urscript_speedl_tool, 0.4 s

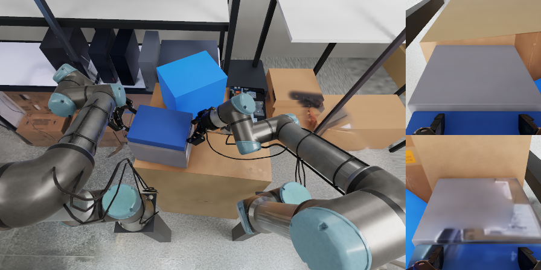R -35 794 477, -61 79 11, -19 0 -98, 88. L -278 793 523, 60 79 -11, 18 0 98, 87. Camera 983, 2 86 50, 100 -3 0

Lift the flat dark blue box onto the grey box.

speedl(in_tool([0.002, -0.001, -0.004, 0.00, 0.00, 0.00]), a=5) # right
rq_move(0) # right
speedl(in_tool([0.001, 0.001, -0.003, 0.00, 0.00, 0.00]), a=5) # left
rq_move(1) # left
